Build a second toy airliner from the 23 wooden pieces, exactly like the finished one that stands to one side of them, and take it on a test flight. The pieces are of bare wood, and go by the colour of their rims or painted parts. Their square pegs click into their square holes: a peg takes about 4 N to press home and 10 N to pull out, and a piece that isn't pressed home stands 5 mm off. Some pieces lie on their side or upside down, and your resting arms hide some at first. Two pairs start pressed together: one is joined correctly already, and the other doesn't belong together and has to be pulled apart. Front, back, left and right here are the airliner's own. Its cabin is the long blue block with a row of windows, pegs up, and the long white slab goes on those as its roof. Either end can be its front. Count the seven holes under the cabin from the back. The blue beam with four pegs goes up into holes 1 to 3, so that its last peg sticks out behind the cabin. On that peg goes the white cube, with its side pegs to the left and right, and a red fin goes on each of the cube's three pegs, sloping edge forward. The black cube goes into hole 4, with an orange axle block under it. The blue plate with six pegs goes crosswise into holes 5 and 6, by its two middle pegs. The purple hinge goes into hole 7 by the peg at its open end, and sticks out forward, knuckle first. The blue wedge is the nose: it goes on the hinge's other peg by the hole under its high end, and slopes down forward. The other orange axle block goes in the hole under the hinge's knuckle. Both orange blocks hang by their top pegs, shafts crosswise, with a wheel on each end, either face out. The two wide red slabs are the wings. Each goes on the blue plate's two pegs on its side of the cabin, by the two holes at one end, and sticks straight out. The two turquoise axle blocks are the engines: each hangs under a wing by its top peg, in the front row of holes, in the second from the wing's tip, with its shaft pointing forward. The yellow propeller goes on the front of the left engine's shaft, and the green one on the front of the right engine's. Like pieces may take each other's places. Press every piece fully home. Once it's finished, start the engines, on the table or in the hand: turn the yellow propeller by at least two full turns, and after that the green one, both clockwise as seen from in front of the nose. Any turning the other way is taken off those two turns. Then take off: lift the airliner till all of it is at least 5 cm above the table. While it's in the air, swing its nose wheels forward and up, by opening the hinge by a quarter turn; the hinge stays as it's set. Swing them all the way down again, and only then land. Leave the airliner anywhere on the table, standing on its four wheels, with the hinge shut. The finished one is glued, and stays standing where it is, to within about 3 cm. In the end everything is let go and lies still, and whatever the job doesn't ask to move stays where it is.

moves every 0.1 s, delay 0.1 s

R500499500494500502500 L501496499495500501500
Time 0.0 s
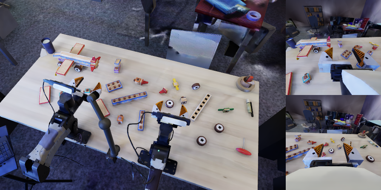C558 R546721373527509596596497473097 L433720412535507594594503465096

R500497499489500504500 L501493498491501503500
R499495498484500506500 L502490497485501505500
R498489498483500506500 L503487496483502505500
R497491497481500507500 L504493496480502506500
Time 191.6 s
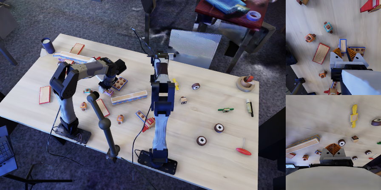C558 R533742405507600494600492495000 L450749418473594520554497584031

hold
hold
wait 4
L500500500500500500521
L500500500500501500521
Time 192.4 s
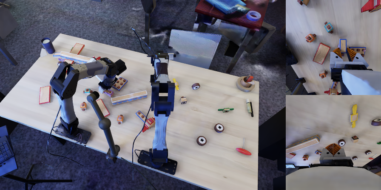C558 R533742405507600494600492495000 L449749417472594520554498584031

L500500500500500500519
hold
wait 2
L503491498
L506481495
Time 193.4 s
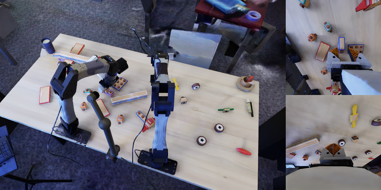C558 R533742405507600494600492495000 L452744416472594520559501581050

L515480490492525495500
L516480490492527494500
L519480491493528493507
L520480492494529492507
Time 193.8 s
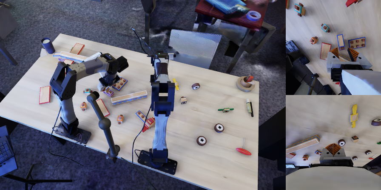C558 R533742405507600494600492495000 L454741414476596517575507566051

L520482492495529491500
L520482493495530491500
L521483493496530491500
L522485494496530491500
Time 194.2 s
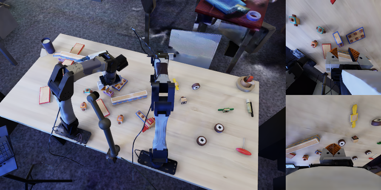C558 R533742405507600494600492495000 L457739412483597515590509543056

L523485494497530491500
L523485496498530490500
L524484497500530489500
L524484497500530488500
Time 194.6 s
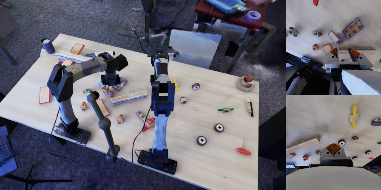C558 R533742405507600494600492495000 L460738409489599512598509517056

L525486497501530488500
L524489496501531489500
L523491496501531489500
L523493495501531489500
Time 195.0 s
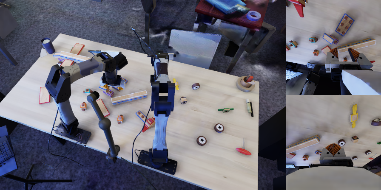C558 R533742405507600494600492495000 L464736408497599512599504489056

L523493495502530489500
L524493496503530489500
L524493496504531488500
L524493497504531488500
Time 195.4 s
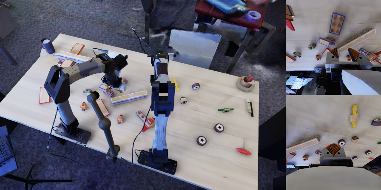C558 R533742405507600494600492495000 L467738406504599510593500463056

L524494497505531488500
L525493498506531488500
L526494497506531487500
L527494497506531487500
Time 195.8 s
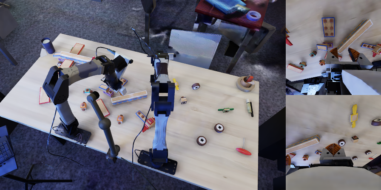C558 R533742405507600494600492495000 L470739405510599510579498439056

L527496498507530486500
L527496498508530486500
L527498498508530486500
L529497499509530486500
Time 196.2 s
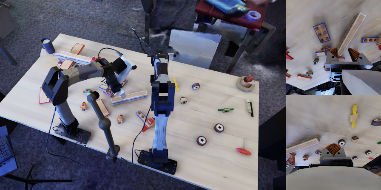C558 R533742405507600494600492495000 L472743403516598508560497420056

L527494500508523486500
L525494501507518487500
L523493502506514487500
L523493502505512488500
